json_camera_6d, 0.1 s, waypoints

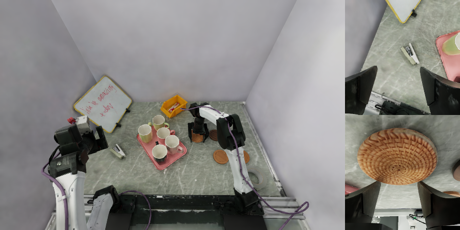R 165 164 924, 2 72 70, 100 1 -3, 76. L -366 133 653, -27 -19 95, 94 -26 21, 87. Camera 816, -1 -66 -75
{"right": {"position": [0.165, 0.164, 0.924], "rotation": [0.032, -0.695, 0.718, 0.999, 0.010, -0.035], "gripper": 0.076}, "left": {"position": [-0.366, 0.133, 0.653], "rotation": [-0.204, -0.947, -0.247, 0.942, -0.259, 0.213], "gripper": 0.087}}

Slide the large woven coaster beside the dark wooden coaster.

{"right": {"position": [0.168, 0.165, 0.921], "rotation": [0.029, -0.682, 0.731, 0.999, 0.002, -0.037], "gripper": 0.076}, "left": {"position": [-0.366, 0.133, 0.653], "rotation": [-0.202, -0.948, -0.248, 0.943, -0.256, 0.212], "gripper": 0.087}}
